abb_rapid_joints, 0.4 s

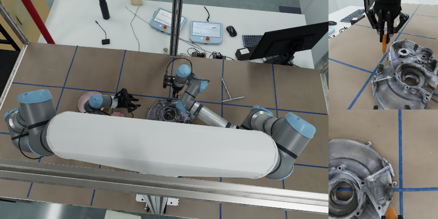R joints 41 -39 82 -88 119 -27, 552 -43 163, 4 13 -99, 100 0 4, 20. L joints -35 -100 -102 -163 -104 -16, 442 187 198, 34 -71 -62, -91 -41 -3, 40. Camera -261 -24 1645, 42 2 -91, 10 -100 2
T_ROB_R: MoveAbsJ [40.7,-39.4,82.2,-87.6,118.9,-27.3], vmax, fine, tool0;
T_ROB_R: g_MoveTo 20.0;
T_ROB_L: MoveAbsJ [-35.0,-99.7,-101.6,-163.3,-104.2,-16.2], vmax, fine, tool0;
T_ROB_L: g_MoveTo 39.7;

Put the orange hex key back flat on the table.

T_ROB_R: MoveAbsJ [39.8,-33.6,76.7,-96.3,116.5,-29.8], vmax, fine, tool0;
T_ROB_R: g_MoveTo 0.0;
T_ROB_L: MoveAbsJ [-34.3,-95.9,-102.7,-166.4,-102.0,-19.3], vmax, fine, tool0;
T_ROB_L: g_MoveTo 40.0;
